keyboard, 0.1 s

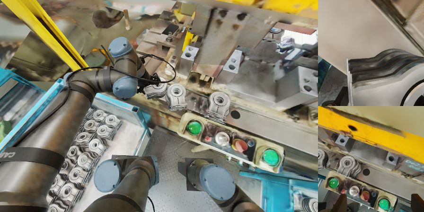R 453 42 65, 1 88 47, 100 0 -2, 87. L -56 565 358, 27 96 9, 91 -28 31, 83. Camera 1055, -2 91 41, 100 2 0

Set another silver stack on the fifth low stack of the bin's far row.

L> x1
